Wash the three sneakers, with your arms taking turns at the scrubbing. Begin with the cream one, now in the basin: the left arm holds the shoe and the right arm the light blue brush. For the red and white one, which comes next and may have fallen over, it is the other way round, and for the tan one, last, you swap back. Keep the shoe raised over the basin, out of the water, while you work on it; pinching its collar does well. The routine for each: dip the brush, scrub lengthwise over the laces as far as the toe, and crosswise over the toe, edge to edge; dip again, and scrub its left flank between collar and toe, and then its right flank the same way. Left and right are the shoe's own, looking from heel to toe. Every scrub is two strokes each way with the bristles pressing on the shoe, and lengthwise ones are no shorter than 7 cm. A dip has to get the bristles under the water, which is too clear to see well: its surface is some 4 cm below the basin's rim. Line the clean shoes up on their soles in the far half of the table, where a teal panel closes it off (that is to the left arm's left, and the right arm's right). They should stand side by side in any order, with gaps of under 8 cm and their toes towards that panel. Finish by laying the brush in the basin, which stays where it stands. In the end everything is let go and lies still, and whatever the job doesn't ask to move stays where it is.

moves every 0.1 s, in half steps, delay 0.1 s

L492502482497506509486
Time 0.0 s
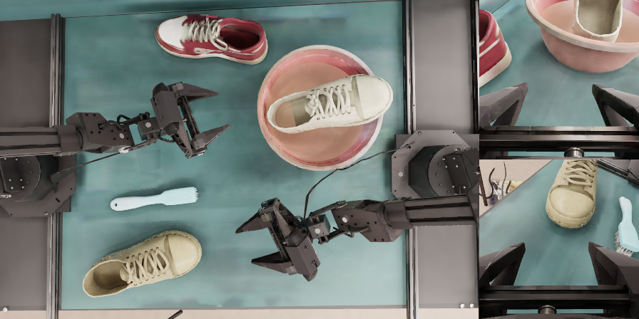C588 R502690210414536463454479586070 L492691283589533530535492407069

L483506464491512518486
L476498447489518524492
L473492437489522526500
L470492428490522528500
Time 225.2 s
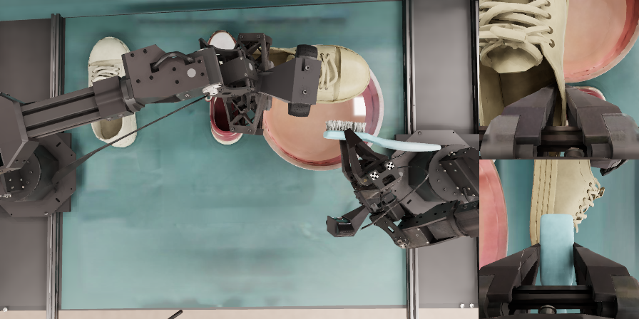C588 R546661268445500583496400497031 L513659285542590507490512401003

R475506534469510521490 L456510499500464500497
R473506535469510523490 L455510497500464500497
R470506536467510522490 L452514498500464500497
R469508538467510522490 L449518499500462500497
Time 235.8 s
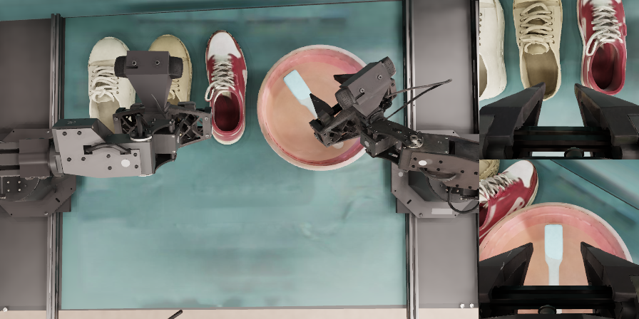C588 R538667291454566560578497563052 L470663278503590544600497500030

hold
hold
hold
hold
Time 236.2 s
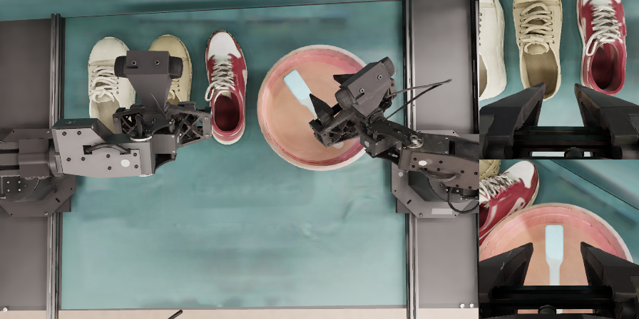C588 R538666291454565560578498563052 L470663278503590544600497500030

hold
hold
hold
hold
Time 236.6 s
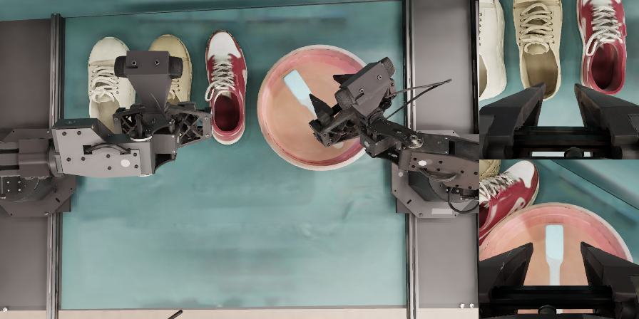C588 R538667291454566560578498563052 L470663278503590544600497500030

hold
hold
hold
hold
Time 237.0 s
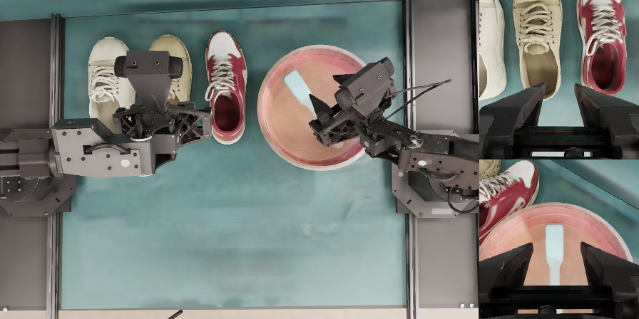C588 R538667291454566560578497563052 L470663278503590544600497500030

done
